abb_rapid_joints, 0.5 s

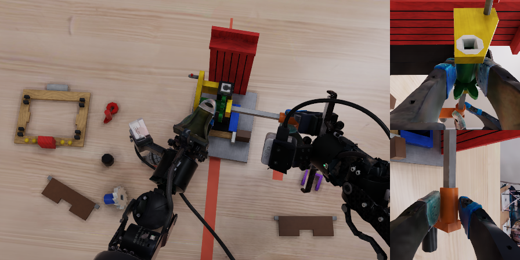R joints 22 46 -53 84 -15 13 -5, 350 -116 125, 65 45 -62, 71 -7 70, 16. L joints -6 6 9 46 -83 -39 8, 363 11 122, 93 -38 1, -1 1 100, 18. Camera 45 9 909, 33 3 -94, 9 -100 0
T_ROB_R: MoveAbsJ [22.0,46.3,-53.0,83.6,-15.5,13.2,-4.9], vmax, fine, tool0;
T_ROB_R: g_MoveTo 15.9;
T_ROB_L: MoveAbsJ [-6.2,6.4,8.7,46.3,-82.8,-39.1,8.1], vmax, fine, tool0;
T_ROB_L: g_MoveTo 17.8;

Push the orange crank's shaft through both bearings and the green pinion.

T_ROB_R: MoveAbsJ [22.4,43.8,-53.5,84.0,-16.0,13.5,-7.1], vmax, fine, tool0;
T_ROB_R: g_MoveTo 0.0;
T_ROB_L: MoveAbsJ [-6.2,6.4,8.7,46.3,-82.7,-39.2,8.1], vmax, fine, tool0;
T_ROB_L: g_MoveTo 0.0;
